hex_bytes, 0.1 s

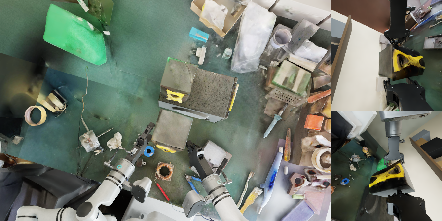R 76 1117 -37, -42 49 76, 16 -79 59, 0. L -50 1121 -2, 48 52 71, -14 84 -53, 64. Camera 1592, 0 100 6, 100 0 0

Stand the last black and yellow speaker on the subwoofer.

7D08107DC8047F3809FFF8377F2815800800800000
